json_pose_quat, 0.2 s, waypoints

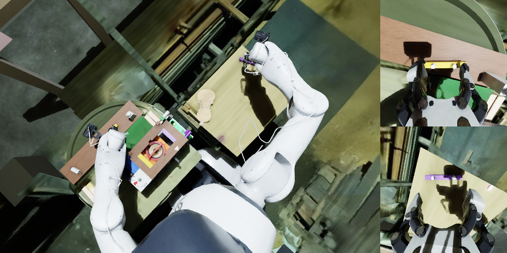R 300 -747 117, 15 -36 -92, -91 -42 1, 101. L 600 98 73, 46 14 -88, 29 -96 0, 77. Camera 231 -151 1132, 7 -8 -99, -73 -68 0
{"right": {"position": [0.300, -0.747, 0.117], "rotation": [0.112, 0.826, -0.528, 0.162], "gripper": 0.101}, "left": {"position": [0.600, 0.098, 0.073], "rotation": [0.035, -0.958, -0.140, -0.247], "gripper": 0.077}}

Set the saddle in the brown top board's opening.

{"right": {"position": [0.300, -0.748, 0.117], "rotation": [0.111, 0.826, -0.528, 0.162], "gripper": 0.102}, "left": {"position": [0.599, 0.097, 0.072], "rotation": [0.034, -0.958, -0.140, -0.247], "gripper": 0.034}}
